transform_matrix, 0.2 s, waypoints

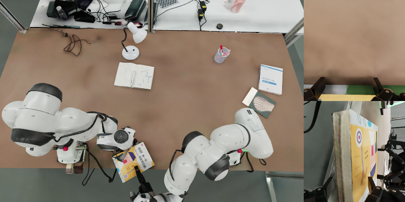R -180 70 9, 81 41 -42, 37 20 91, 68. L -45 139 9, -3 -1 -100, 45 -89 -1, 89. Camera -180 -2 1216, 37 -1 -93, 1 -100 2
right matrix: -0.456 0.369 0.810 -0.180 0.890 0.198 0.411 0.070 -0.009 0.908 -0.419 0.009; gripper: 0.068
left matrix: 0.894 0.447 -0.029 -0.045 0.447 -0.894 -0.005 0.139 -0.028 -0.008 -1.000 0.009; gripper: 0.089

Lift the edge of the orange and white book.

left matrix: 0.890 0.455 -0.028 -0.045 0.455 -0.891 -0.014 0.138 -0.032 0.000 -0.999 0.008
